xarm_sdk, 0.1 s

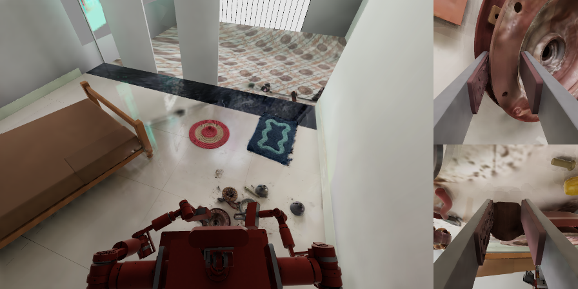R 393 -160 35, 19 72 -67, -97 26 0, 24. L 357 57 51, 0 -38 -92, 1 -92 38, 27. Camera -102 21 1324, 67 -4 -74, -3 -100 2
right.set_servo_cartesian([393.0, -160.5, 35.4, -179.8, 48.1, -104.6])
right.set_gripper_position(220)
left.set_servo_cartesian([356.9, 56.9, 51.1, 157.7, 0.3, 0.4])
left.set_gripper_position(241)

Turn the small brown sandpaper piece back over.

right.set_servo_cartesian([393.3, -159.8, 31.3, -179.8, 51.8, -106.1])
right.set_gripper_position(166)
left.set_servo_cartesian([356.9, 57.0, 50.9, 157.6, 0.3, 0.4])
left.set_gripper_position(0)
